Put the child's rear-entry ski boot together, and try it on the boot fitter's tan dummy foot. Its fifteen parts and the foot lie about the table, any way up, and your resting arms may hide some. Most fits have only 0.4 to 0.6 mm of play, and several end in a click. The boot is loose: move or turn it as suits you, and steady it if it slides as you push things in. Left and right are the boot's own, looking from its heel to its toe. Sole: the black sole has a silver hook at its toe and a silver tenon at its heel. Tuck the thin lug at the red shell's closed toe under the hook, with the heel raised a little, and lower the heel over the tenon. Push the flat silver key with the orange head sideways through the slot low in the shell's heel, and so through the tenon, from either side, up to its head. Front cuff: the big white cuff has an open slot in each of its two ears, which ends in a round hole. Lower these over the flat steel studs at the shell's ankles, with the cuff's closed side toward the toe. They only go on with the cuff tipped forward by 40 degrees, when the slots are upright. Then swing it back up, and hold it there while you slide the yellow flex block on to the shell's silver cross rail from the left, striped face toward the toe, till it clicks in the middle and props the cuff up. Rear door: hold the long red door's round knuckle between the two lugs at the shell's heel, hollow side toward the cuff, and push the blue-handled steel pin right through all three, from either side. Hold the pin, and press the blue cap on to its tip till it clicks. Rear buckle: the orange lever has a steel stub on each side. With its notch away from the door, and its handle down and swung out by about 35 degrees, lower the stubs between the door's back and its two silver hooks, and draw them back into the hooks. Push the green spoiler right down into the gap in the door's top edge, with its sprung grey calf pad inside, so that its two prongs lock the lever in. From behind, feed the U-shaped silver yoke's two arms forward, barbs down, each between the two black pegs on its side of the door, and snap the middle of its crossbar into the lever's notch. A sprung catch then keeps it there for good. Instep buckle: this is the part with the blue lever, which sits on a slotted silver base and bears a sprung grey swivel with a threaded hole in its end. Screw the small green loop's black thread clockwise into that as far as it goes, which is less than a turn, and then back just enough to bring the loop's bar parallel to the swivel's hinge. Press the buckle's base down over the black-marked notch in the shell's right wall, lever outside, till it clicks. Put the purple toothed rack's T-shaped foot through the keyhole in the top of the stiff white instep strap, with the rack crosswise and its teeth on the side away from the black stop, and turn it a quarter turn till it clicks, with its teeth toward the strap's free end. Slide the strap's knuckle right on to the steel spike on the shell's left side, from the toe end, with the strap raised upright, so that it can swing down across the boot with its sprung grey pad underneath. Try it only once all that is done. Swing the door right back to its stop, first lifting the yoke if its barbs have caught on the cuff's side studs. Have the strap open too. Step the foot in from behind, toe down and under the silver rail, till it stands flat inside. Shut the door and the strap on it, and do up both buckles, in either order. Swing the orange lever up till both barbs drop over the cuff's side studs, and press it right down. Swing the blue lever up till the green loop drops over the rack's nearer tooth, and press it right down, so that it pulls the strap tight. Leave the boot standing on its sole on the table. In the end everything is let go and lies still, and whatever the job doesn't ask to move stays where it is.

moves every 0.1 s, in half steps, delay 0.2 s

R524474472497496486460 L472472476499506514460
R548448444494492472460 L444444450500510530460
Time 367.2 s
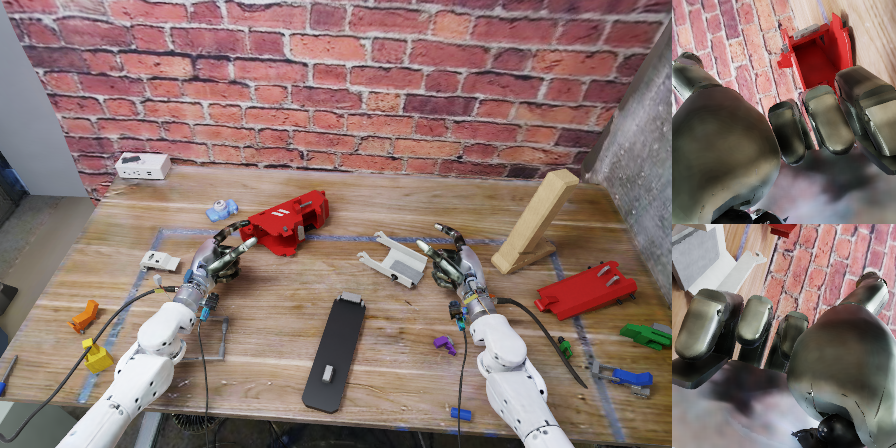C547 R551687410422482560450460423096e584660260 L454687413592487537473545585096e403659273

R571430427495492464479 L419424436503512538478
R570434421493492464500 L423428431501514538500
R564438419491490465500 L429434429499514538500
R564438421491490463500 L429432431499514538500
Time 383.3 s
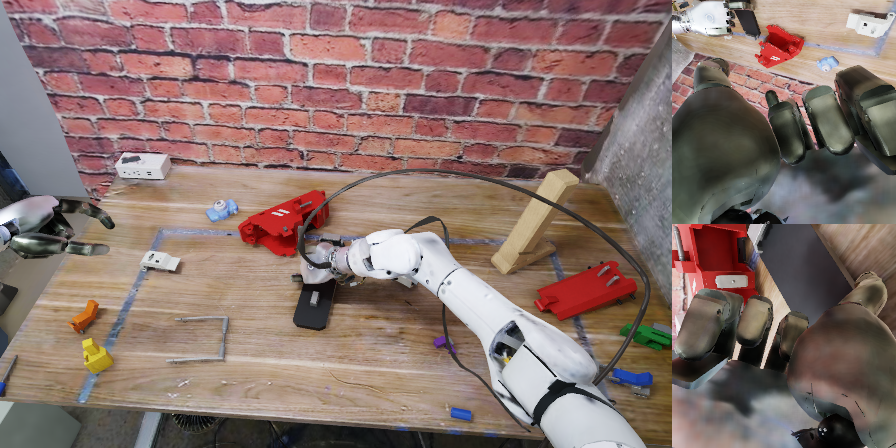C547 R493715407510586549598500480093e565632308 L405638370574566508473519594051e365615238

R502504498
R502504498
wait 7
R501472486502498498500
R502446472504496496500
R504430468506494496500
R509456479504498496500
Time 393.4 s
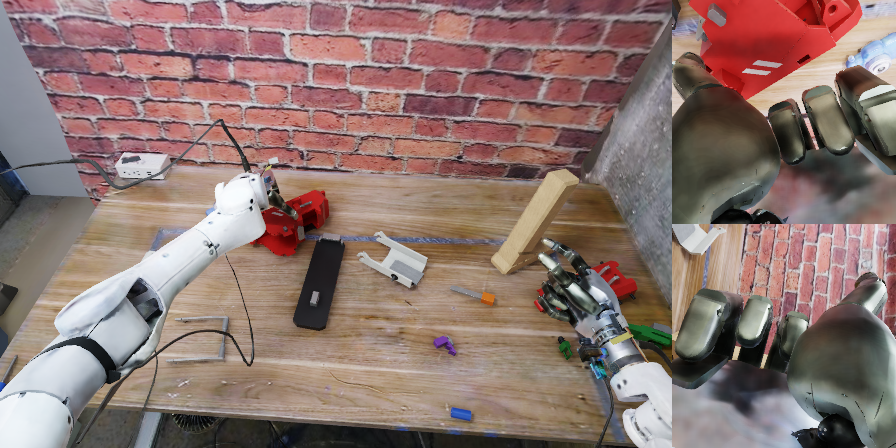C547 R592652371429471564455448427093e592656220 L468694443527596506448509585093e429625321

R512504493
R506504496
R502502498
hold
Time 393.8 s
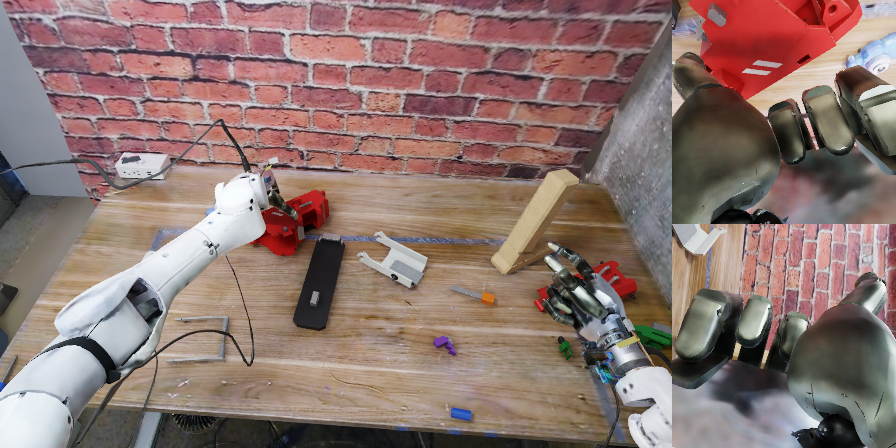C547 R594653370430470565456447428093e592656219 L468694443527596506448509585093e430625321

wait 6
L504514502
L508526505
L512532503500500502500
L512520499
L510516499
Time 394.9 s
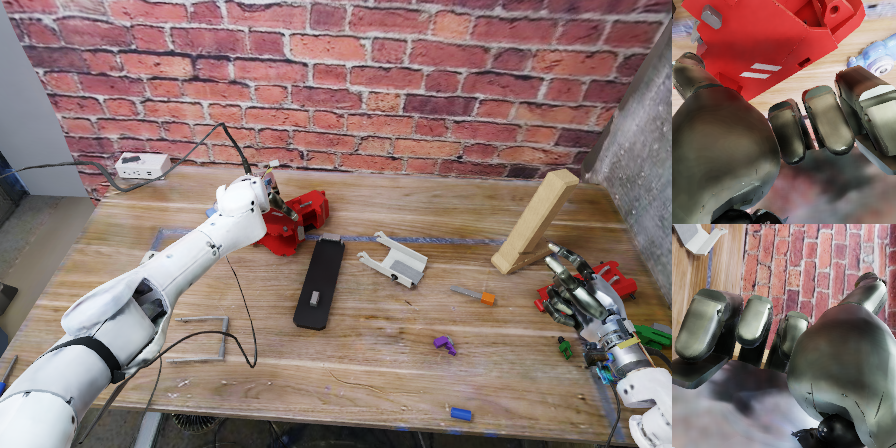C547 R594653370430471565456446428093e592656219 L469698444526596506448509585093e432626321

L508516501
L508518499
L508516499
L508516499
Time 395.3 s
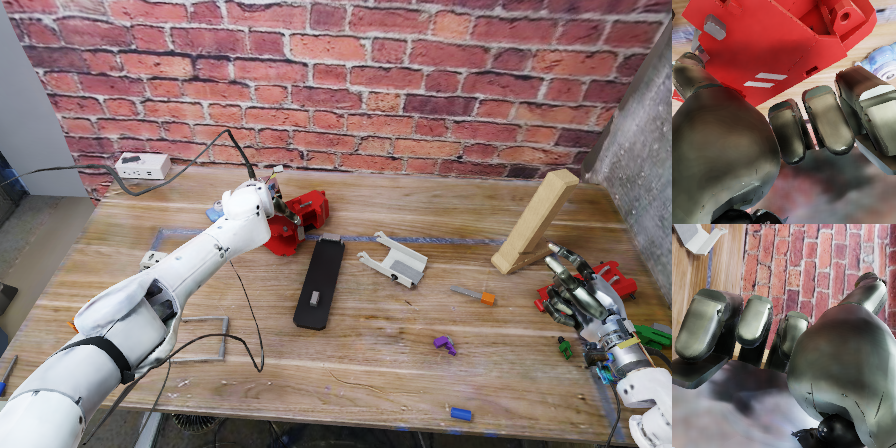C547 R594653370430471565456446428093e592656219 L469701444525596506448508585093e436626321

L508516499
L508510499
L506504500
L506500502
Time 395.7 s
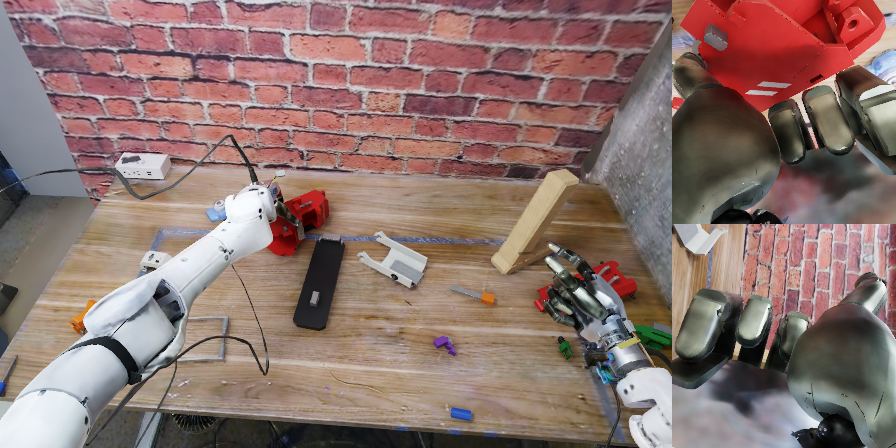C547 R594653370430471565456446428093e592656219 L470703444525597506448508585093e438626321

L506500502
L506498500
L506498500
L504500500502500498460
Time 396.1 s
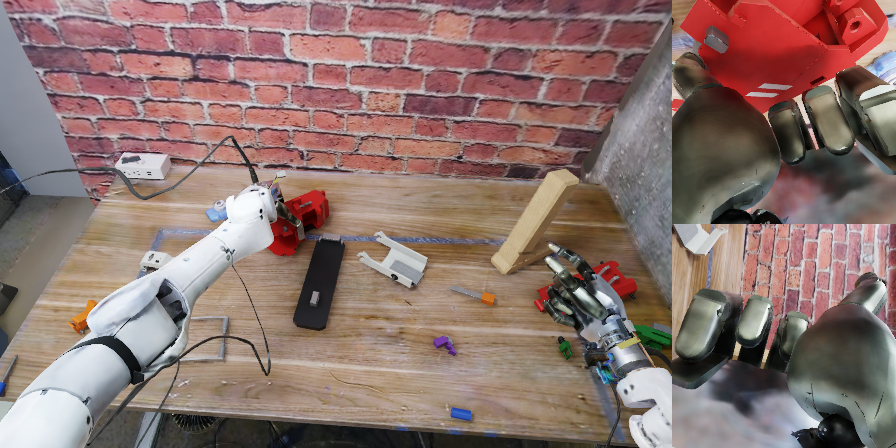C547 R594653370430471565456446428093e592656219 L470703444525597506448508585093e438626321

L502502500500500498460
L500504498500498498460
L498504498500498500460
L500504498500500500460
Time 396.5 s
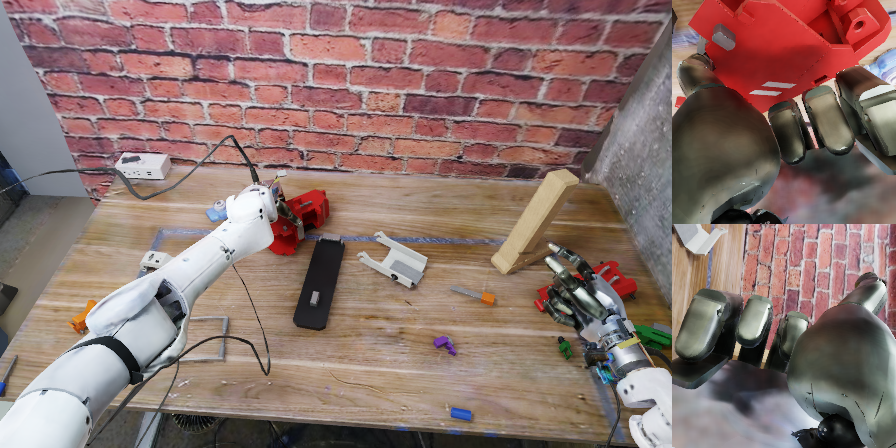C547 R594653370430471565456446428093e592656219 L471703444526596506448508585083e438626321

hold
hold
hold
hold
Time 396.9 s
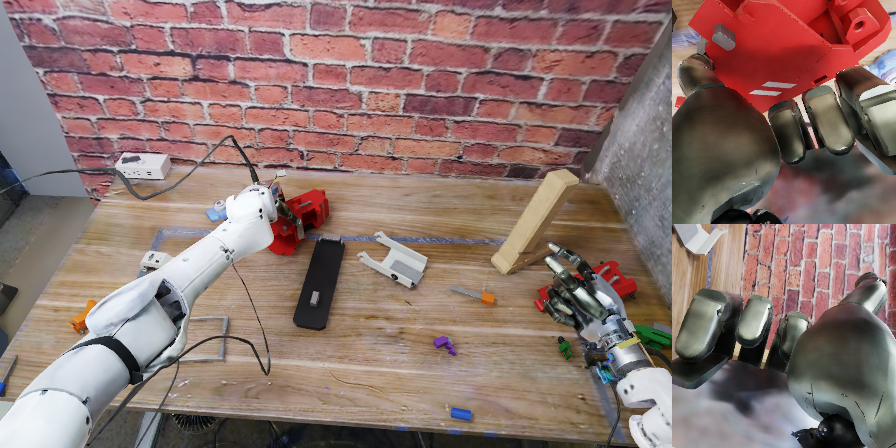C547 R593652370430471565455447428093e593656220 L471702444527596506448510585083e436625321

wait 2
R471466512509494491500 L507460491496496494490
R442430526521488480500 L517418485491494489490
R432418529524484478500 L529412486493494482490
R439428522521486482500 L536424493494494478490
R445438518519488485500 L535444487490494479490
R461456513513492489500 L522462494493494486490
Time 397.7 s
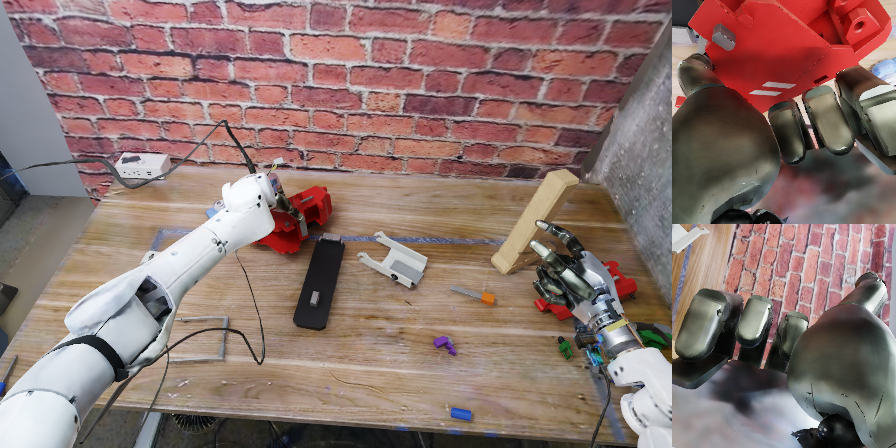C547 R584641374422472556456461419093e594656224 L475693439536593500446521581083e432625322

R461458511513490489500 L524456496495494484490
R453452509515490485500 L531452488493492480490
R445442510519488483500 L539448483490494477490
R462460507513492489500 L524462494495496486490
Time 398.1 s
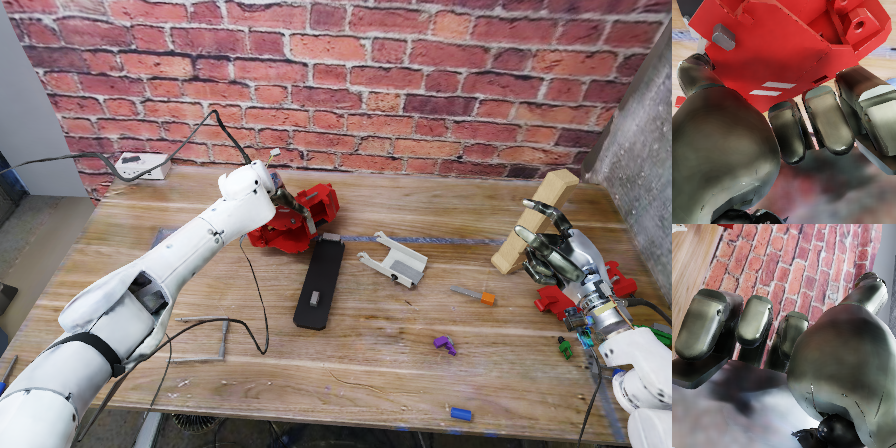C547 R575633376416474549458473413093e595655228 L479688435546589495445533576083e431623322

R462462503513492489500 L522464492493494486490
R450456502515490485500 L529456486491492481490
R442446500519488483500 L543446483490494477490
R440446498521488480500 L545444483490494475490
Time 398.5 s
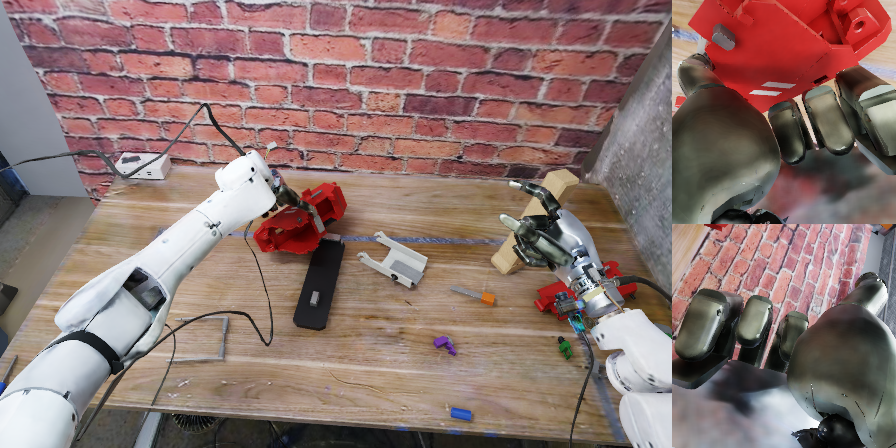C547 R566624376411479540462487408093e597655234 L483684431557582490446547570083e430622323

R438448497521488480500 L543450479486492475490
R442452496519488483500 L539452481488492477490
R441452492519486483500 L541450479488492477490
R439454488521486480500 L544446477488492475490
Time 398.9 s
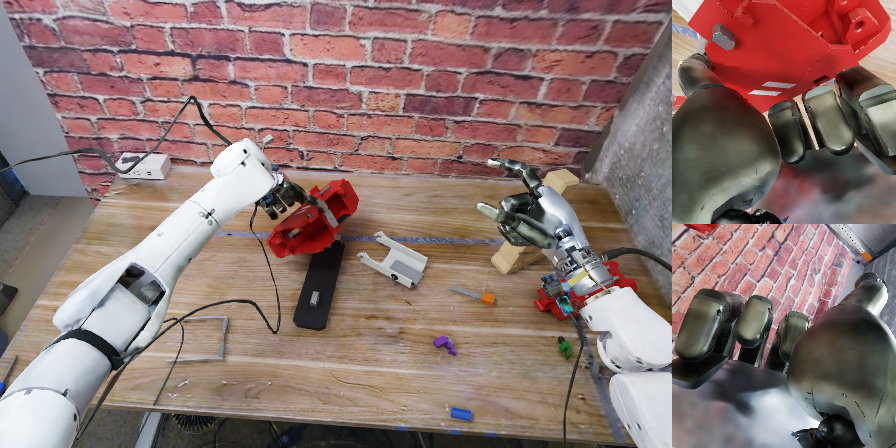C547 R556616376407484532467502406093e599654238 L489678426568572486449559562083e431622323

R445458490519490481500 L541454479488494477490
R443460488519490481500 L542454477488492475490
R437460483520488478500 L544450473486490473490
R447466484517488483500 L540456477488494477490
